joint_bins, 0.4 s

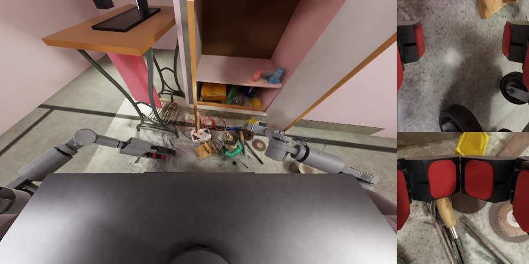R joints 127 -59 20 103 3 -84 -93, 653 -442 200, 64 -22 -74, -34 -94 -1, 1. L joints -89 -49 115 -109 -73 65 -23, 426 223 158, 6 -69 -73, -6 -73 68, 106. Torso joints 10. Base. Camera 139 1 931, 54 0 -84, 0 -100 0

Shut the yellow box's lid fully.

128 128 128 128 128 128 128 0 128 128 128 128 128 128 128 255 128 144 127 128
